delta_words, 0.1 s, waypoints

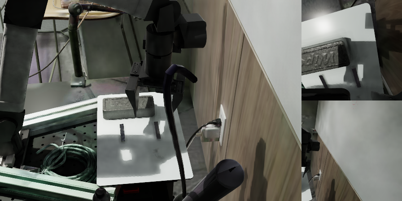R 5 566 646, -4 100 -1, 99 4 -14, 74. Camera 674, 0 63 78, 100 0 0

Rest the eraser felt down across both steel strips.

R left 30 up 10 away 40 tipnear 1 cw 49 tipright 1
